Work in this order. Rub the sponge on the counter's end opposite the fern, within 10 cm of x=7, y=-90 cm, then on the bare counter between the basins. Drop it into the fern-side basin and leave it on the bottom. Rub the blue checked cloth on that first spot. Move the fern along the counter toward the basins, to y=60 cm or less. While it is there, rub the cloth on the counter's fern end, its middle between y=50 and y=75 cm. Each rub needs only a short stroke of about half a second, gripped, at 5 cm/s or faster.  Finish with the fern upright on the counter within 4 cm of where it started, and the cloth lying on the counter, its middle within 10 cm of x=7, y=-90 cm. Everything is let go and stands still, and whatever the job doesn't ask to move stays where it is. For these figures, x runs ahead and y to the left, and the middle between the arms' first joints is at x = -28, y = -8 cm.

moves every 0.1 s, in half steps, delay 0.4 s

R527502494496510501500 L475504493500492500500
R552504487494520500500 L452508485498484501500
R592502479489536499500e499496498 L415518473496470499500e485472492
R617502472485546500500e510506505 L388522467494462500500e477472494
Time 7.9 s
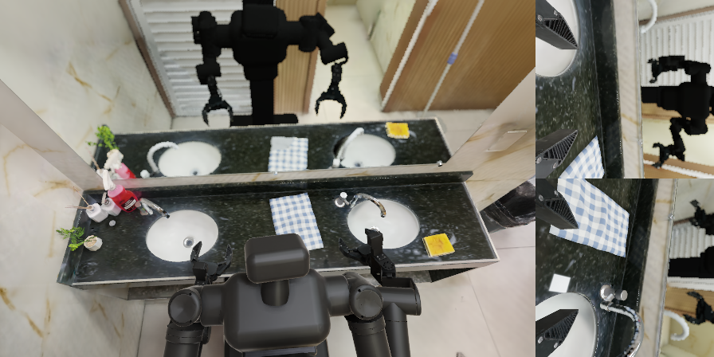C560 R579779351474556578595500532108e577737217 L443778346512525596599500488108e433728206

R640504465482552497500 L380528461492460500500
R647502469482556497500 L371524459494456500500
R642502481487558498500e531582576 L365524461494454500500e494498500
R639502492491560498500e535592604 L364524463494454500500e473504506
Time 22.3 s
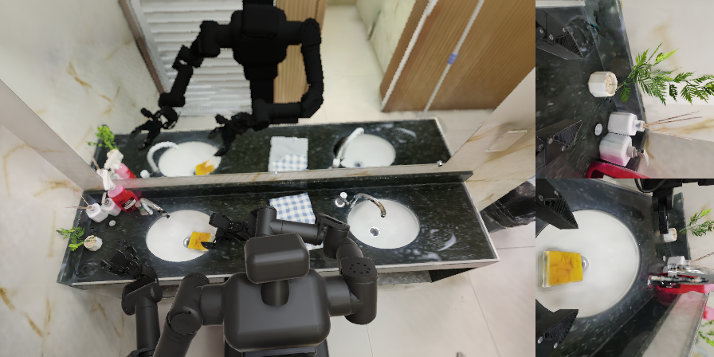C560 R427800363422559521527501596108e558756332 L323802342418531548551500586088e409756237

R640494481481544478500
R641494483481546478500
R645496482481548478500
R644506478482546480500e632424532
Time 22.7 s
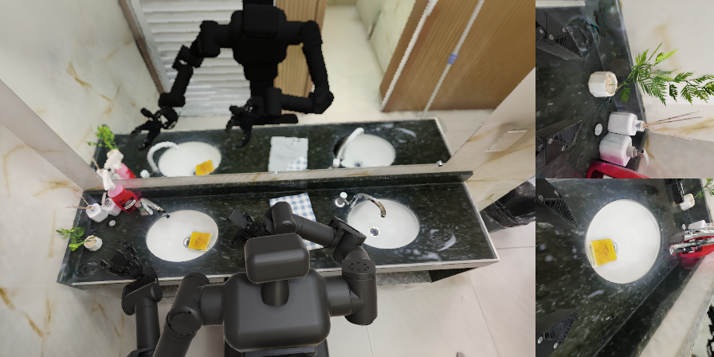C560 R456793361440573533551503586108e568759327 L323802342418531548551500586088e409756237

R647510481485542479500
R648524485488540481500
R643540483487538485500
R632554473487536491500
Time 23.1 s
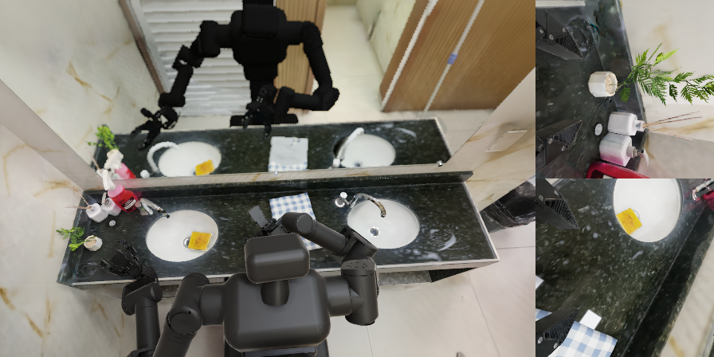C560 R485792357464586538578505562108e579761320 L323802342418531548551500586088e409756237

R625562471488536493500
R596552473488530495500
R571540479491522497500e544462464
R536520487498510499500e523474487
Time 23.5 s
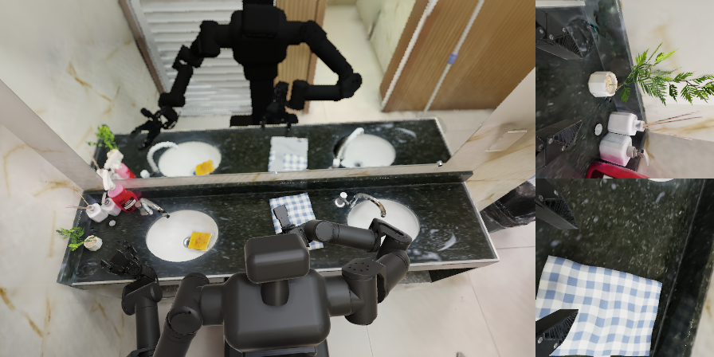C560 R514797354485592537593501537108e603745319 L323802342418531548551500586088e409756237

R515508494
hold
hold
hold
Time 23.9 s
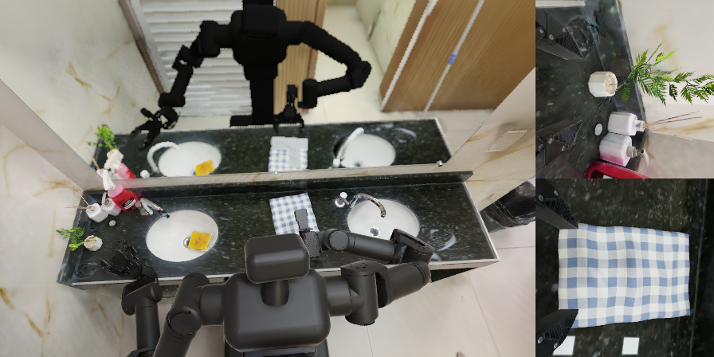C560 R531806350493594533598501518108e615739309 L323802342418531548551500586088e409756237

R500518506
R497538511
R496554514
R495562510
R497558509
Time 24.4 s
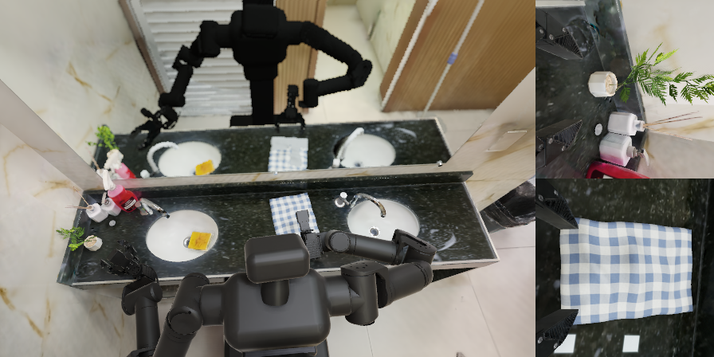C560 R532807350494594533598500518108e616738308 L323802342418531548551500586088e409756237

R498552507
R499532502
R503516495
R505514490
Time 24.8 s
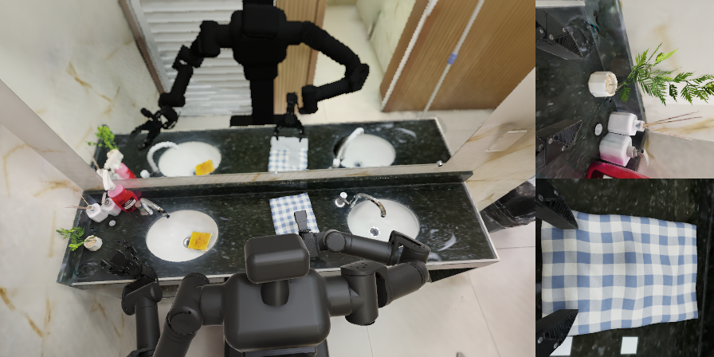C560 R531816354493594534598500518108e613741309 L323802342418531548551500586088e409756237

R505514490
R503512491
R503512489
R505512490
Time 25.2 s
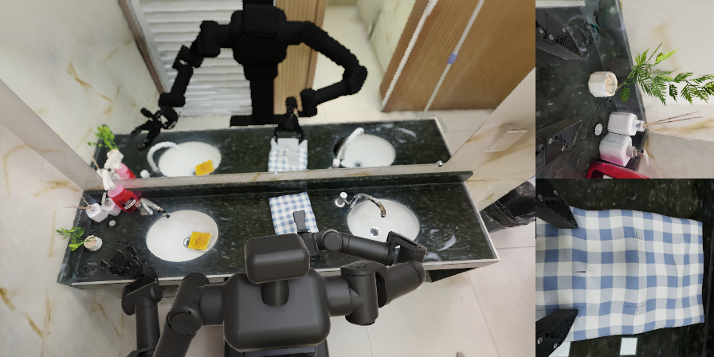C560 R530820356493594535598501518108e612743309 L323802342418531548551500586088e409756237

R505514490
R503510491495498497460
R504506493495498497460
R505500490497500497460
R506496486497500497460
R505494482496500499460
R507496481496500499460
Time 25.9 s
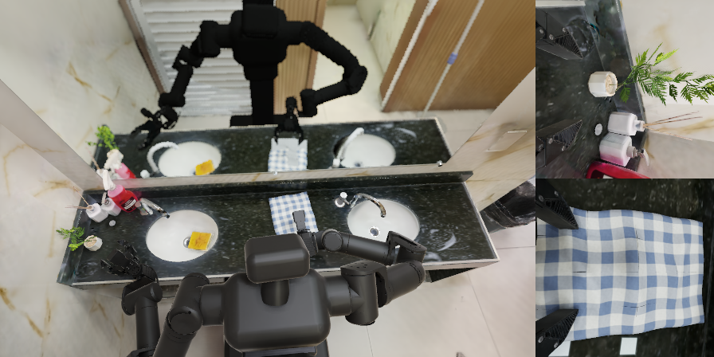C560 R530819356493594534598500518106e612743309 L323802342418531548551500586088e409756237

R508500479495500497460
R510498472493498496460
R509500472493498498460
R507502481495498497460
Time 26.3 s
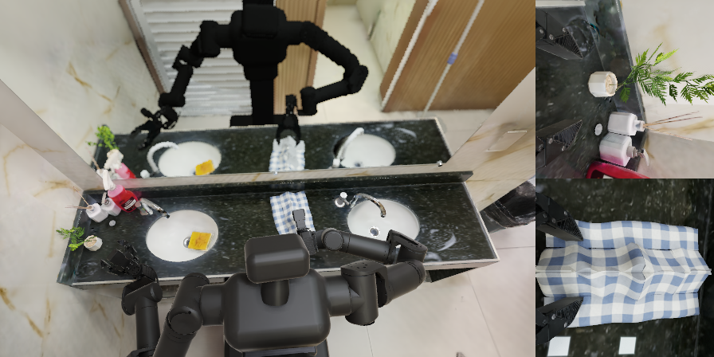C560 R530815356493593535598500518076e612742310 L323802342418531548551500586088e409756237

R506504486495500497468e504488507
R504504486496500499481e504488507
R503506489498498499493
R503506491498500499493
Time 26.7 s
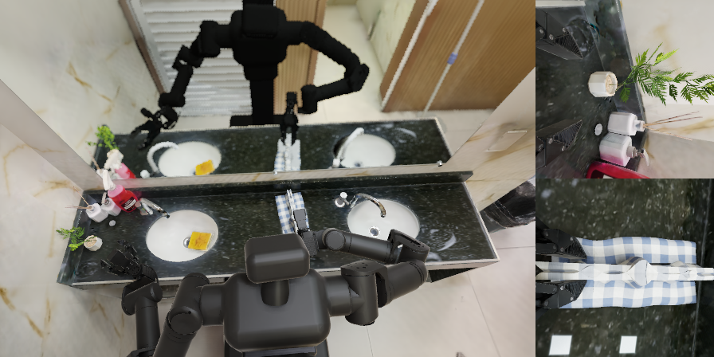C560 R530813355494594534598500518026e613741310 L323802342418531548551500586088e409756237

R502506493498500499493
R502506493
R502506493
R502506493
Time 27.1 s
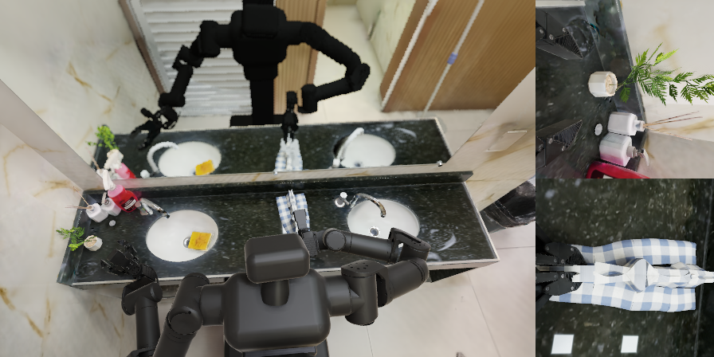C560 R531813354494594533598500518008e614739311 L323802342418531548551500586088e409756237

R502506493
R502506493
R510480491502500501493 L481502508500496500500
R519456488507500502493 L463506515500494500500
R542424486518500503493 L439510526502490501500
R561404482524502503493 L424514533500486500500
R591408469533504505493 L429514536500490500500
R609422461541506505493 L439512533502494499500
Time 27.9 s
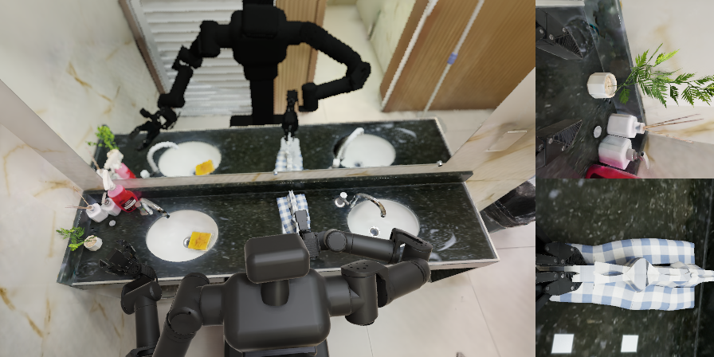C560 R532810352494594534598500518007e616736308 L321803343417531547549500587088e408757239

R627438442538508501493 L445518527
R630448432534508500493 L447516526
R635450429535508500493e472352475 L453514524
R642450429536510502493e477414492 L458516521
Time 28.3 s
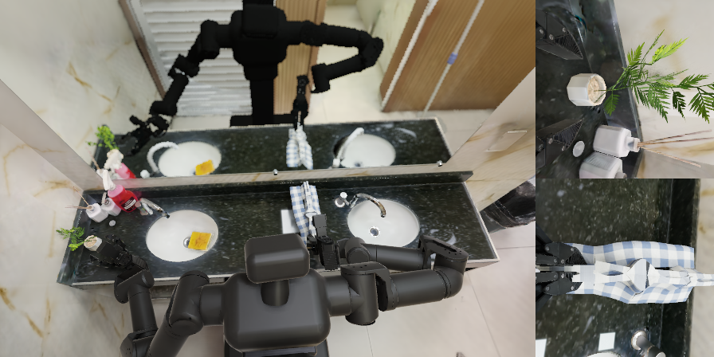C560 R546791351490582556599501516007e628713296 L307805348414531541543500590088e403761252

R646458430532510503493e488458493 L477508513
R647468440527510500493 L493502506
R643476462523510499493 L499500504501500502460
R643482476518508499493 L499500502501500502460
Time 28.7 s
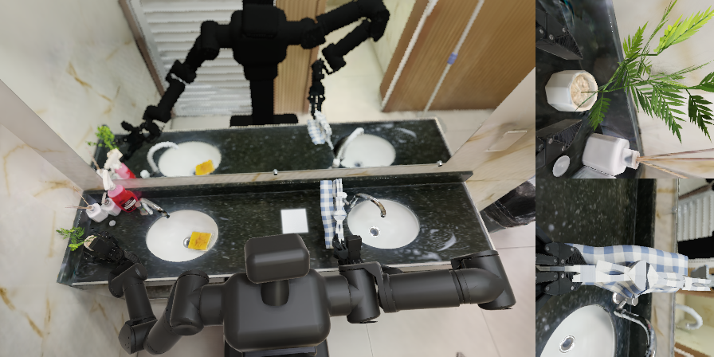C560 R569776343491560580599500511007e628680283 L296809353414531540542500591088e400761261

R643492489512508498493 L501502502500500500465
R641500498506510498493 L502502501500500500484
R638510503498510499493 L502502501500500500487
R637518505494508500493 L501502502500500500487
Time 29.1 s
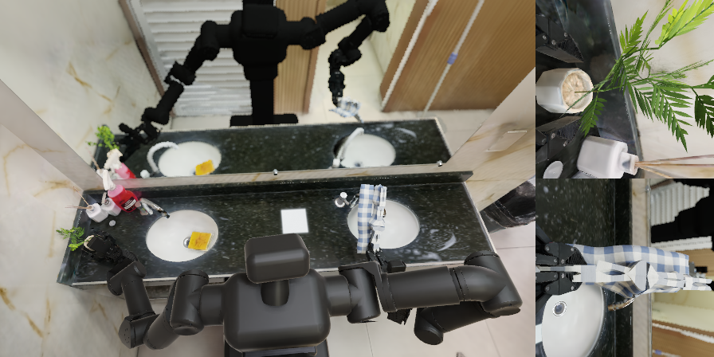C560 R598769334496543590600501504007e627676281 L294809354413531540541500591071e399761265

R633528506484506501493 L500502500500500500487
R651530511478510502493
R666540519466512504493e476434509
R678550524456514507493e470428505
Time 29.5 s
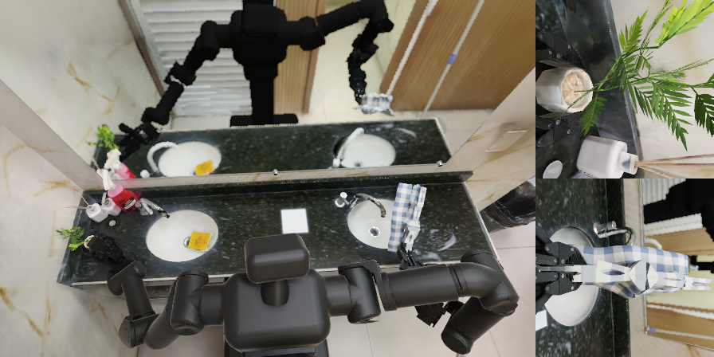C560 R627769334503540592600501497007e628679283 L294809354413531540542500591059e399761265

R685544539453516512493e472438512
R667536555455514511493e481466528
R650534562457510509493
R638538557456506507493
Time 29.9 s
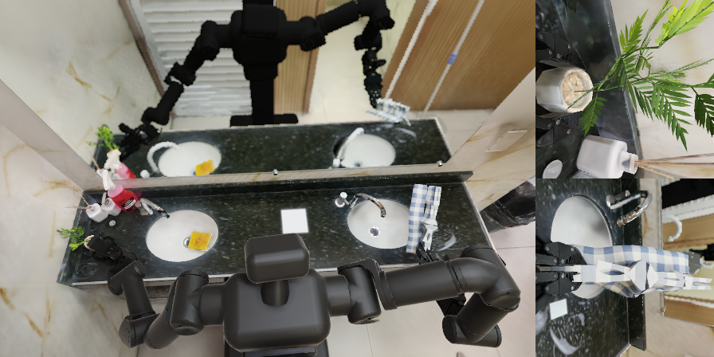C560 R650777335507554584600499493007e626674285 L294809355413531540542500591059e399762265

R630542551459506504493
R622546545461506503493
R587556533471504502493
R554558528485502498493
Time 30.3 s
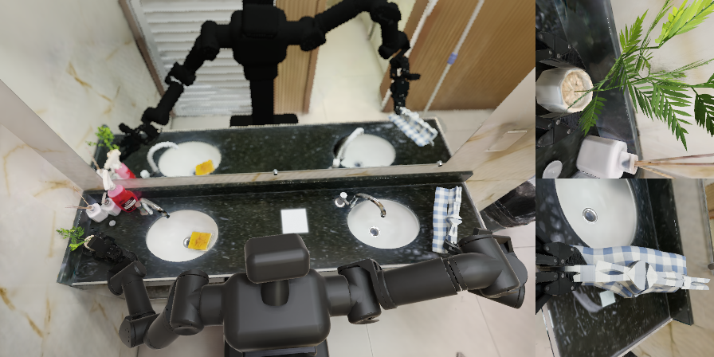C560 R681788341508580560598503482007e624671290 L294809355413530540542500591059e399762265

R524546510494504500493
R509542508498502501493
R504536501496500501493
R503536497
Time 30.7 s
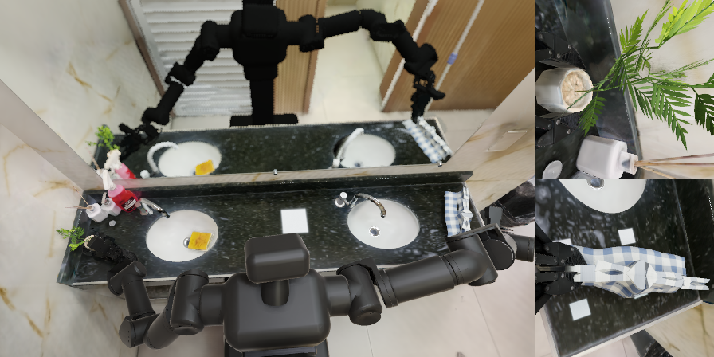C560 R702798348508593537598500479007e628689298 L294809355413530540542500591059e399762265

R505540494498502501493
R490546486494500500493
R479548479489500499493
R472522491
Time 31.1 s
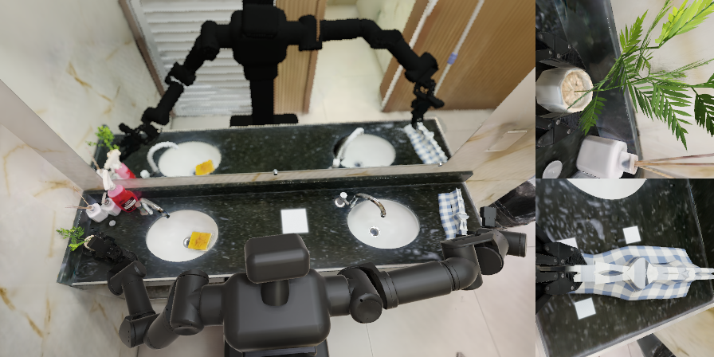C560 R704806350507593535598501479007e629702298 L294809355413530540542500591059e399762265

R470512496
R456512500502500506493
R461512495500500506493
R452510491500500506493
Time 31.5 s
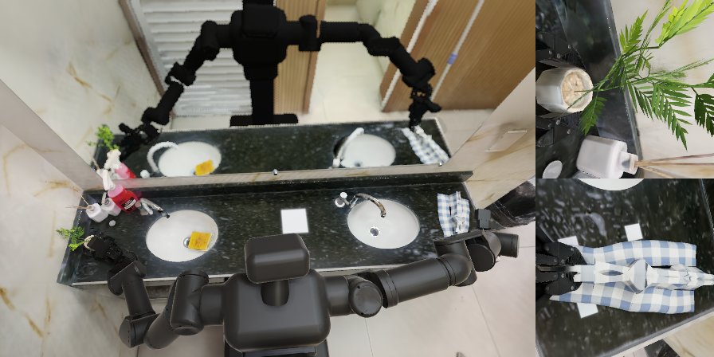C560 R703812350509594532598498478007e629705300 L294809355413530540542500591059e399762265

R447512489
R440512482495500506493
R442512482495500506493
R443514484
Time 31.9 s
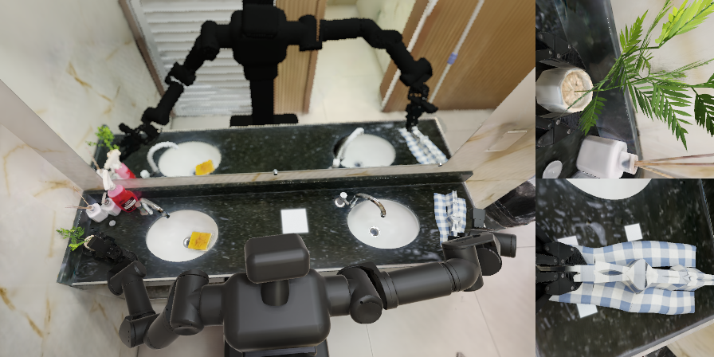C560 R698812351509594533598498478007e629700297 L294809355413530540542500591059e399762265

R443514484
R460512485
R477512486
R488512487
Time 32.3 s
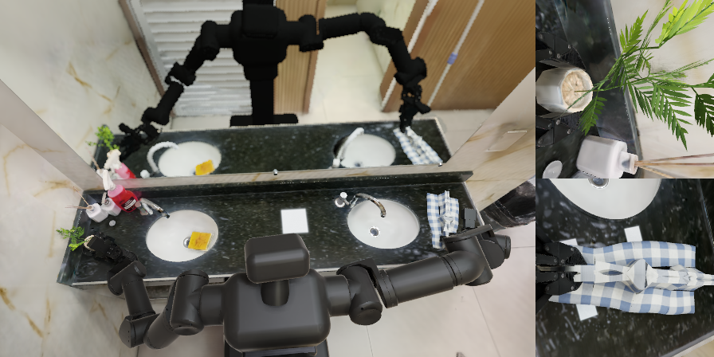C560 R689812350509594533598499478007e628691299 L294809355413530540542500591059e399762265

R488512487
R488512487
R488512489
R490512488
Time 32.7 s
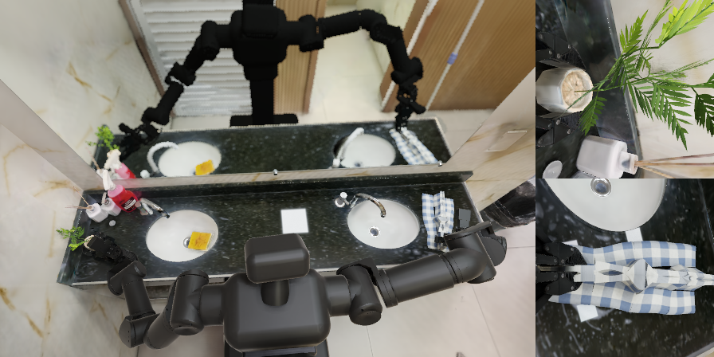C560 R685812350508594533598499478007e628687300 L294809355413530540542500591059e399761265

R490512488
R481488485502500501493 L513480496
R472462481506500500493 L525460493
R455422476518496499493 L549452490501506502490
R444394479530490497493 L567454488502510501490
R422400463542480500493 L603478480500512500490
R411414460551472502493 L625484478501514502490
R404428451551470504493 L637490476501516502490
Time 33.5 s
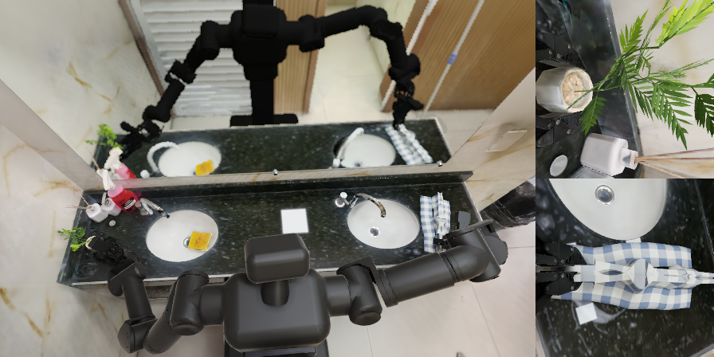C560 R680807348508592538598500479007e626680298 L298806353414532540542500591059e400761259

R407430455551470504493 L641492475502518501490
R394438459549468504493 L642490479502518501490
R384442461547466505493 L642492479500520500490
R373454467535464504493 L643492489502524499490
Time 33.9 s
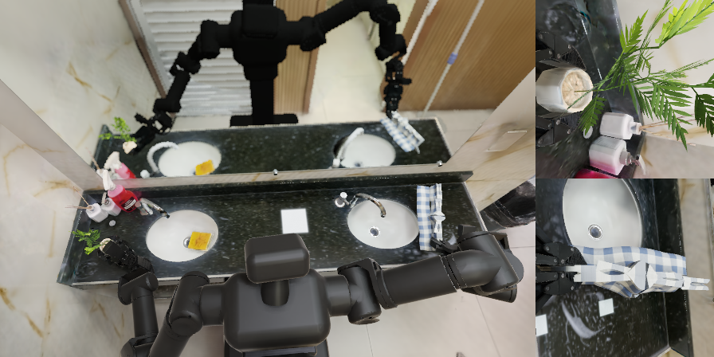C560 R663787343499575566600504498007e623668290 L320803348417532547549500587059e407759244

R369464472526464503493 L644494495502528499490
R365478480513466502493e502504470 L647496504502534499490
R366484492507468502493 L645496509502538499490
R364488507505466496493 L646496513499538498490e488460474
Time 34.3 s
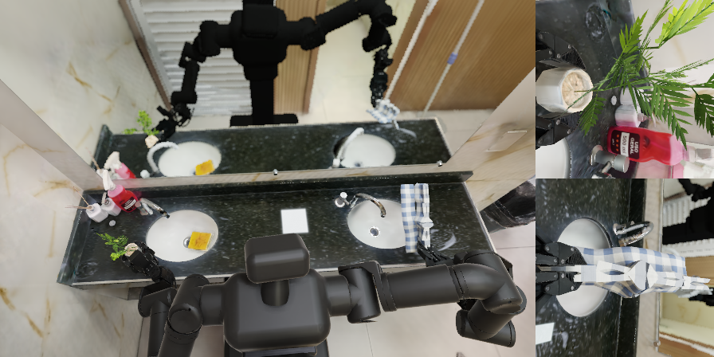C560 R640772336477547585597502525007e627676281 L348802343424531557560500580059e416754229

R361494516502464493493 L644496516499538498490e482466482
R362500533500460487493 L645492532502536499490
R362508541499454484493 L642494541502532499490
R365516553497450476493 L637492560504530499490
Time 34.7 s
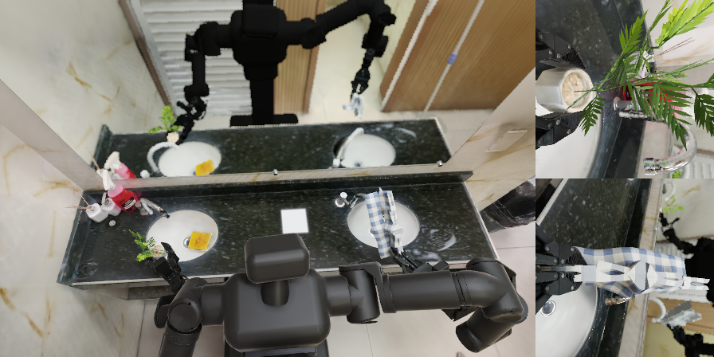C560 R610769331454541579587501550007e627677277 L377802344440531574578500563059e420747220

R367524556495446470493 L630490572504528499490
R371528557495444470493 L620488587504524499490
R373528558495444470493 L613486600504524499490
R376528560495444468493 L590486619506522498490
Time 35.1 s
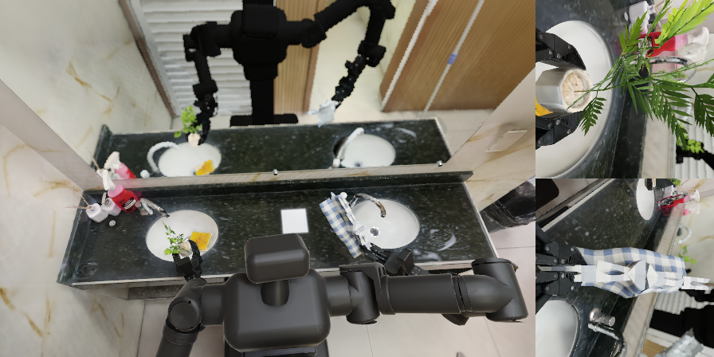C560 R582773336438549561568494573007e624669277 L406803350459532586590501543059e418745220

R373528558495444468493 L567490633506520498490
R375524556498446471493 L543492623504516501490
R414506542502466487493 L521488571504508501490
R425506520502468493493 L514492562504506501490
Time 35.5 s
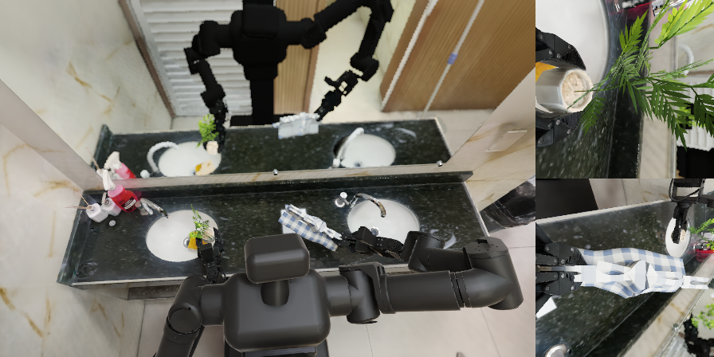C560 R559782347434569531532488594007e624670284 L429804366475533591597500526059e419756231

R444514529498476486493 L513498542502506499490
R422510554498480488493 L508498539
R421496549500480494493 L502500522
R393506548498466486493 L504504528
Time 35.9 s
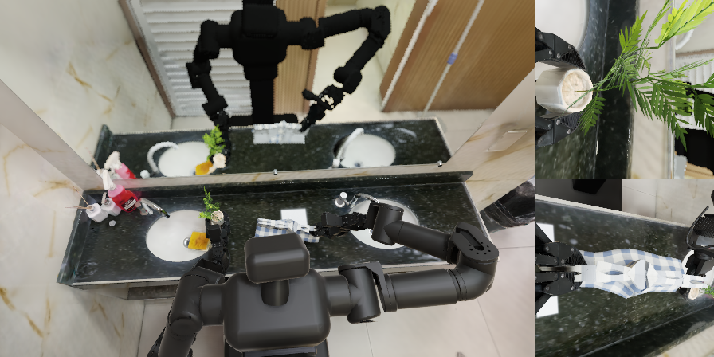C560 R540788354443582507497489599007e628693295 L437805385484532593599500517059e419767246

R405532553497462476493 L503512530
R402542548498464480493 L503518532
R446560531502480485493 L500506521
R475572516503492491493 L500502508
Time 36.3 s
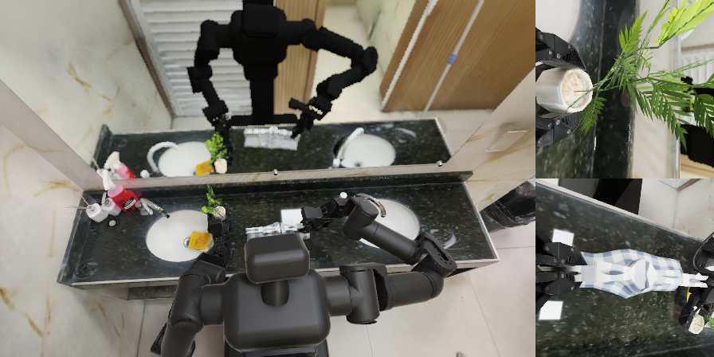C560 R528793360453588494478495597007e620733304 L438807391485533593599500515059e420769252

R494574502502498493493 Le485496505
R498568499500500494493e481530491 Le483496505
R501540496e486524489
R498516494
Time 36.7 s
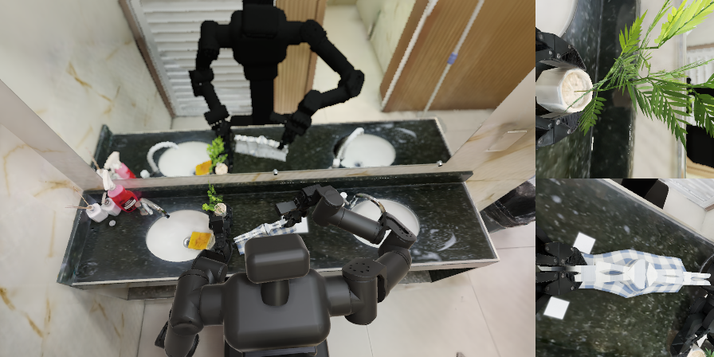C560 R514803368467593486459499591007e603743323 L438810396485531594599500515059e422771256

R502512493
R504512493
R504512493
R504512493
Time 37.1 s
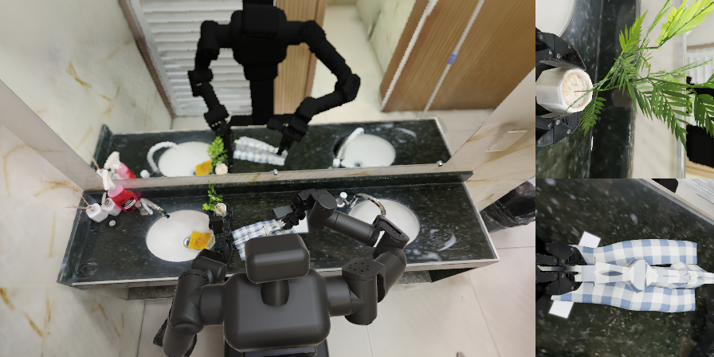C560 R513812369470594487459499591007e599746323 L438810396485531594599500515059e420771256

R504512493
R504512493
R504512493498500499540 L502500499500502500529
R504512493498500499540 L502500499500502500529
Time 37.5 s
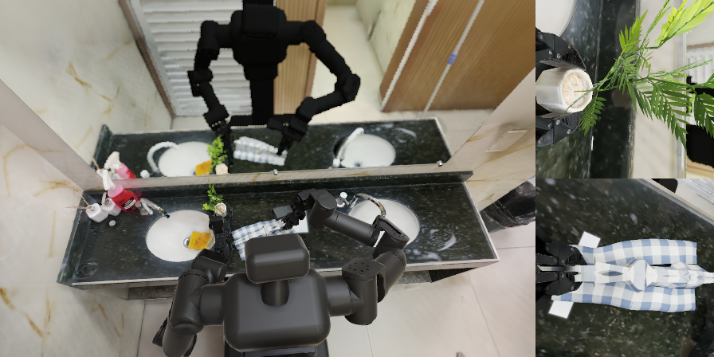C560 R513812369470594487459499591007e599746323 L439810396486531594599500515059e420771256

R502510493498500501535 L498496501502500499524
R501506498500500500516 L499494502502500499510
R502502499500500500506 L499494502
L501496502
L498496501
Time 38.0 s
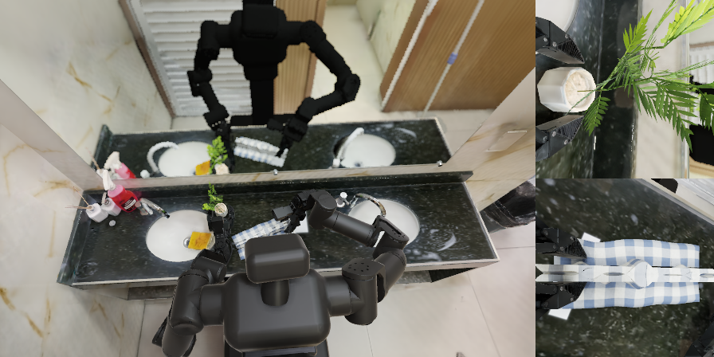C560 R513813368470594487459500591039e599746323 L439810395486532594599500515082e420771256

hold
hold
R500478500 L503492476
R502456501 L507484452
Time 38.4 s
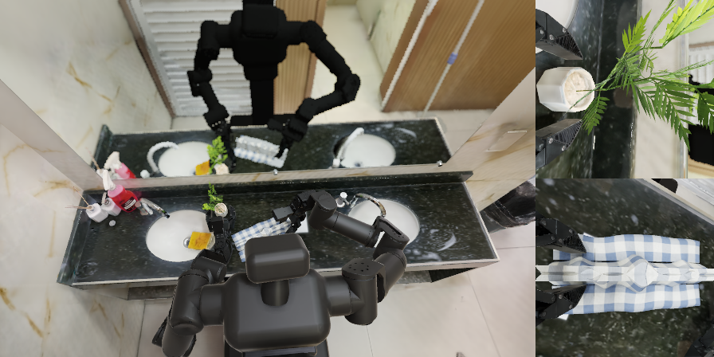C560 R513814368470594486459500591049e600747322 L439810395486531594599500514088e419771256

R504418505502502501512 L512474415
R508394506502502501512 L517466389498502501500
R544402495502512508513 L535464379486520502500
R583424486502522512507 L548462381476536505500
R613456473498528513506 L553456403475548505492
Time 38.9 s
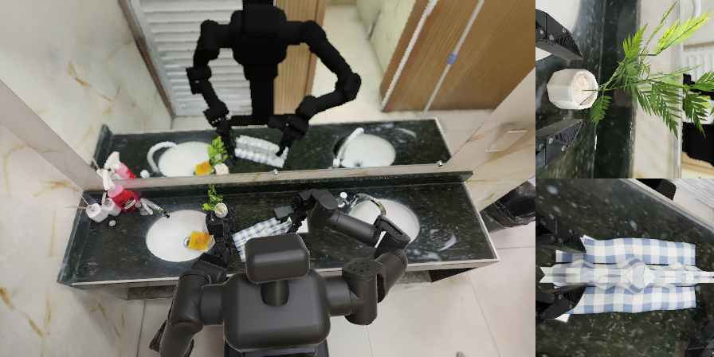C560 R514809367470594485459502591051e602745322 L440807389487531594599499514088e417767251

R619472467498528515500 L556464423470552505492e408414494
R618482467498528513500 L552468445471554509490e419436528
R614484468497526509500 L555468459474554510494
R590490473495520506500 L553474476479556515494
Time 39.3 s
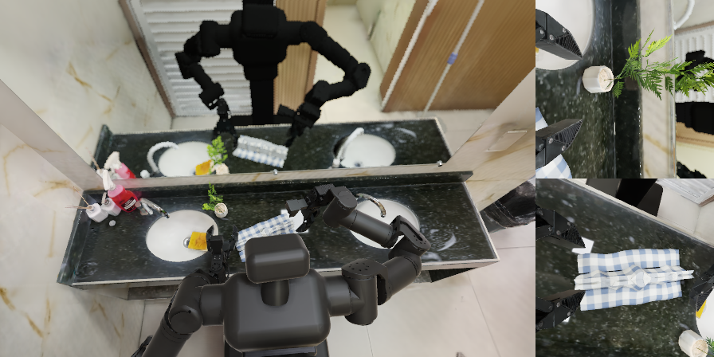C560 R526792365463592488469500595065e613735315 L448800366503541591600502496087e405753237

R573498478496514501500 L555474490484556515500
R543504483497506497500e488390508 L554480507488556514500
R522506491 L559482516490558515500e469508662
L554490521490556515500e493516665
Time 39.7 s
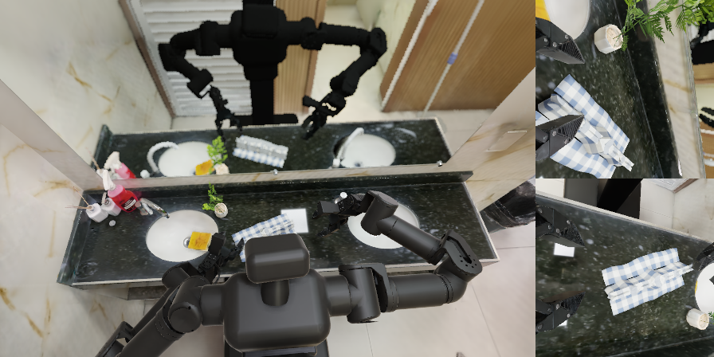C560 R546786359450586496489498599067e629710296 L461795353534561572590500457077e388741244

L556490527492554515500
L546488528495540512495
L537488520498530507495
L518496511499516504500e505488551
